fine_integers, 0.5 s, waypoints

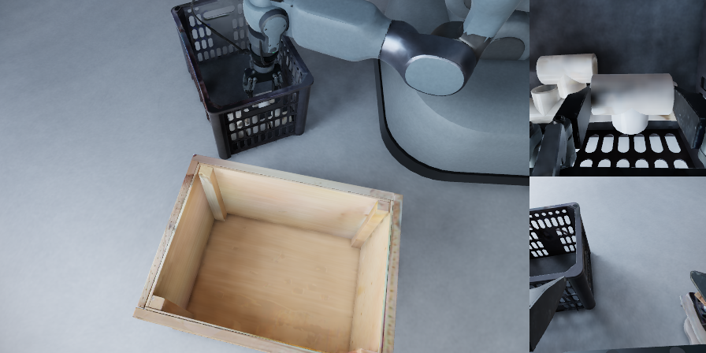R 302 -332 398, 79 21 -57, 27 -96 2, 101. L 369 69 85, 6 -4 -100, -93 -36 -4, 60. Camera 306 713 862, 5 -45 -89, -100 -6 -2
30196,-33172,39801,-26636,-3801,-13945,10140,36910,6908,8454,-25815,17790,-1130,6000

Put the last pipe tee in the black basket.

30196,-33172,39801,-26636,-3801,-13945,10140,36515,6688,7602,-26474,17270,-744,4970
